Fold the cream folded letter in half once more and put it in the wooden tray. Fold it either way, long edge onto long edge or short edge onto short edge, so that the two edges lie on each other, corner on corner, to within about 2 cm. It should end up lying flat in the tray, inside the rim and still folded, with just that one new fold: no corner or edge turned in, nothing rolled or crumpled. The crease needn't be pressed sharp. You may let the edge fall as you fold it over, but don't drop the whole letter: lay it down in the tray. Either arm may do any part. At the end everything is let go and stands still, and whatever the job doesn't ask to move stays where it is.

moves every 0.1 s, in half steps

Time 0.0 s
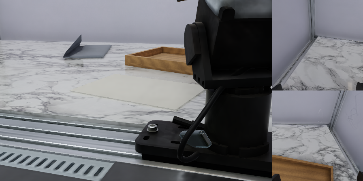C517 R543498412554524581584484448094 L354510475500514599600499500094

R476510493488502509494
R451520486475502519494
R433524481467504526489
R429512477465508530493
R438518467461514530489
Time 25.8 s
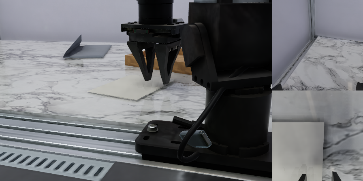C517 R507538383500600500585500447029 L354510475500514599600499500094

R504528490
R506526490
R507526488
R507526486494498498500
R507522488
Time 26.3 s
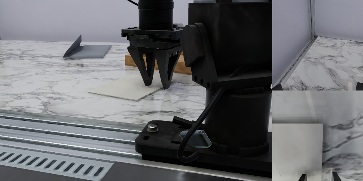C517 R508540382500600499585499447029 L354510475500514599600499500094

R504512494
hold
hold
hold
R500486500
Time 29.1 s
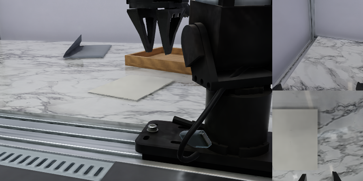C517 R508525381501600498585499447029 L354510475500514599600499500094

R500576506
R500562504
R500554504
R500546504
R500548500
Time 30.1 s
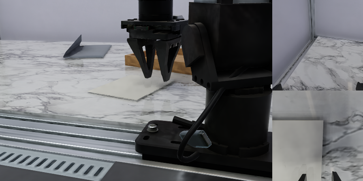C517 R507536382500600500585500447029 L354510475500514599600499500094

R502538490
R502532490
R502526492
R502524492
R502524490
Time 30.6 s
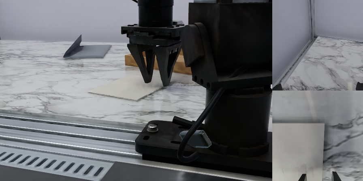C517 R507538382500600500585500447029 L354510475500514599600499500094

R502520490
R502512494
hold
hold
hold
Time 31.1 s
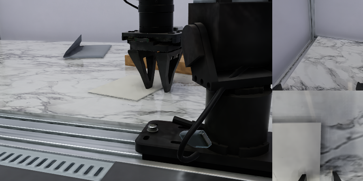C517 R508541381501600498585499447029 L354510475500514599600499500094

hold
R500500498500500500471
R500500498500500500471
R504500496498500498486
R500500496498500500493
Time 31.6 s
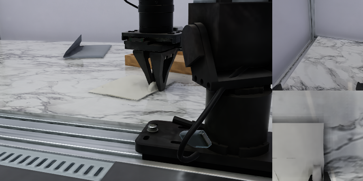C517 R508541382500600499585499447008 L354510475500514599600499500094

R500500496498500500493
R500500496498500500493
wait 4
R504456496500492500493
R506410494500482500493
R512376507500470500493
R515352525504462502493
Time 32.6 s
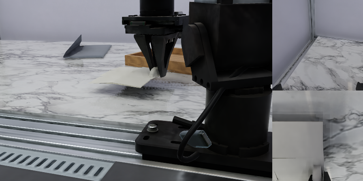C517 R508531383500600499588500453008 L354510475500514599600499500094

R520366537502454500493
R526390535496446498493
R530414541494440498493
R532432550492438498493
R532452550494436498493
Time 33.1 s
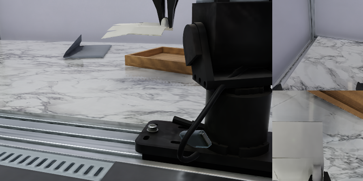C517 R513514394500600500598500479008 L354510475500514599600499500094

R528462549496434498493
R528472547498434500493
R529476553500434500493
R531480560502434500493
R531482562504434500493
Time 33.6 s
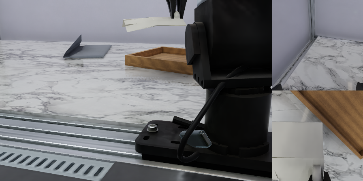C517 R519512405500600497599501514008 L354510475500514599600499500094

R531480564504434500493
R531480564504434500493
R533482564504434500493
R531484560502434500493
R535496560502434500493
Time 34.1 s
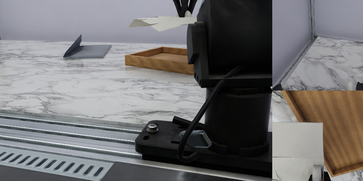C517 R524513417499600498588502548008 L354510475500514599600499500094

R539508560502434500493
R541528556502440500493
R542542552502444500493
R538542550506450500493
R537542560510464500493
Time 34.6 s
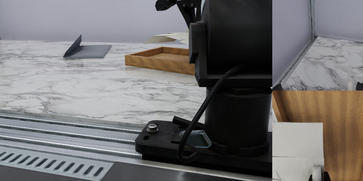C517 R531522423499600492571506570008 L354510475500514599600499500094

R539540568514476499493
R529522559514486499493
R527522555514490499493
R526516551512494499493
R525514553514494499493
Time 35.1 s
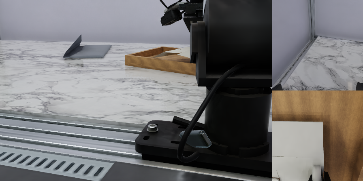C517 R537532431498600494564506576008 L354510475500514599600499500094

R524510545512496499493
R518508535510496498493
R514502533510498498493
R514500535512498499493
R514500533512498499493
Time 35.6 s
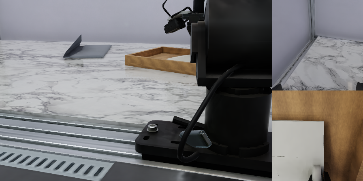C517 R539537434498600494564506577008 L354510475500514599600499500094

R515500531510498498493
R515500531510498498493
R513500531510498498493
R511498529510498498493
R511496525508498498493
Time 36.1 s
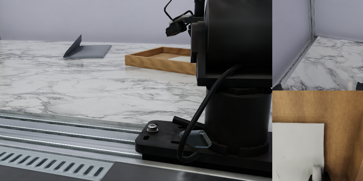C517 R540539435498600494564505577008 L354510475500514599600499500094

R511496525508498498493
R511496523508498498493
R509496520508498498493
R509496520508498498493
R509496518508498498493
R509494518508498498493
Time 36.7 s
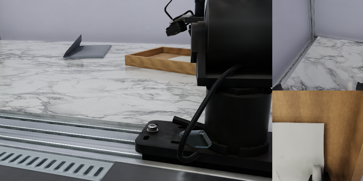C517 R540539436498600495563505577008 L354510475500514599600499500094

R507496516506500498493
R505496514
R502498506
hold
R498498498
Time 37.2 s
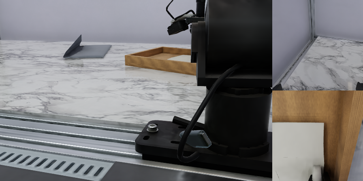C517 R541539438499600498563502577008 L354510475500514599600499500094

R498498496
R498498496
R498498496
R496498496
R498498496
R498498496
R500498496
R500498496
hold
R500498498500500500514
R500498498500500500512
R498498500500500500510
R496498496
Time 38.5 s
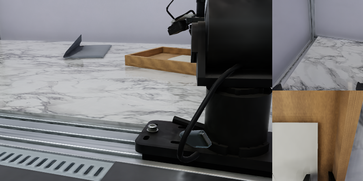C517 R542539439500600499563501577019 L354510475500514599600499500094

R496498496
R498498496
R498490496
R498482496
R496444496
R496406496
R492376492508500500525
R487368481514500499525
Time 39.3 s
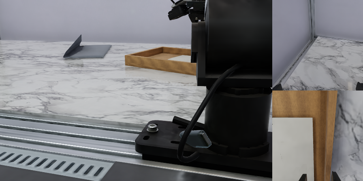C517 R542529440500600501563499577028 L354510475500514599600499500094

R480370463514500499538
R476358463520500499523
R477394473516500499514
R481440481508500500500
R487484487
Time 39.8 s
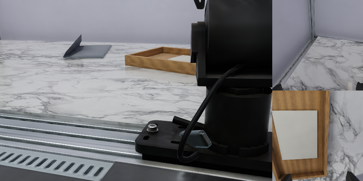C517 R540508436502599512563489577065 L354510475500514599600499500094

R490504492
R492506494
R492504496
R492504498
R492502500
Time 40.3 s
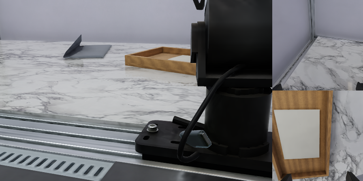C517 R539508435501599511563491577065 L354510475500514599600499500094

R494500500
hold
hold
hold
hold
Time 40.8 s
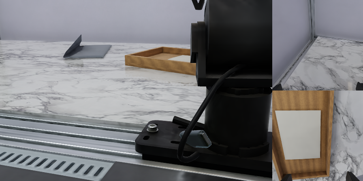C517 R539508435501599510563491577065 L354510475500514599600499500094

hold
hold
hold
hold
hold
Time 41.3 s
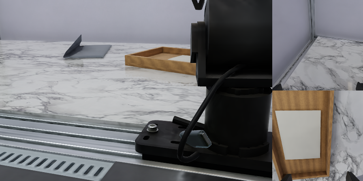C517 R539508435501599510563491577065 L354510475500514599600499500094

hold
hold
hold
hold
hold
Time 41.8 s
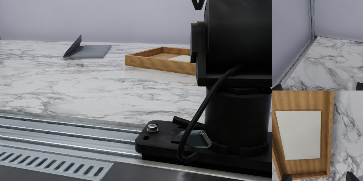C517 R539508435501599510563491577065 L354510475500514599600499500094

done
